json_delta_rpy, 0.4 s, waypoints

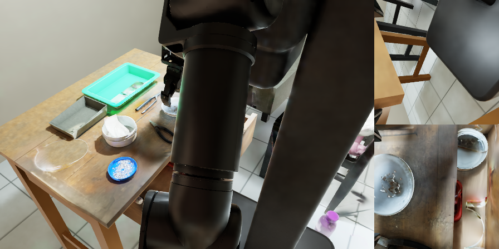R 292 -66 57, 5 0 -100, 0 100 0, 107. L 53 242 -181, 46 -56 -69, 78 62 2, 107. Camera -166 576 642, 41 -63 -66, -84 -54 0

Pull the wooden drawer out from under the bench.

{"right": {"position": {"x": 0.2, "y": -0.1, "z": 0.0}, "rotation": {"roll": 0.0, "pitch": 0.0, "yaw": 0.1}}, "left": {"position": {"x": -23.7, "y": -7.6, "z": 0.3}, "rotation": {"roll": -0.5, "pitch": 0.6, "yaw": -0.8}}}
